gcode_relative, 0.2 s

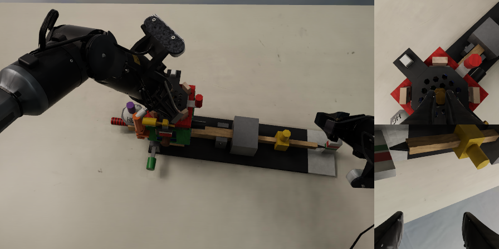R 291 -271 119, 66 35 -66, -5 91 42, 59. L 318 51 190, 29 -41 -87, -79 -61 2, 10. Camera -4 23 705, 44 -2 -90, -1 -100 1

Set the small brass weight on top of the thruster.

T1 G91 G1 X0.0 Y0.0 Z0.0 A0.0 B0.0 C0.0 S59.7
T2 G91 G1 X0.0 Y1.8 Z-3.5 A-0.8 B0.2 C-0.3 S0.0
